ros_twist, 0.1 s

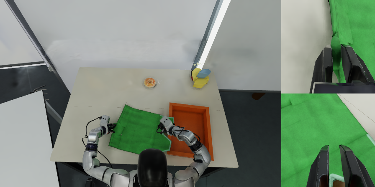R 334 -56 131, 50 58 -64, 75 -66 -1, 15. L 352 247 59, 61 -46 -65, -33 -89 32, 12. Camera -82 47 1122, 55 2 -84, 5 -100 0

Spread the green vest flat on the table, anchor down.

right_twist: {linear: {x: 0.003, y: 0.064, z: -0.050}, angular: {x: -0.07, y: -0.02, z: 0.05}}
right_gripper: {position: 0.014}
left_twist: {linear: {x: -0.020, y: 0.090, z: -0.003}, angular: {x: 0.08, y: -0.06, z: -0.03}}
left_gripper: {position: 0.000}
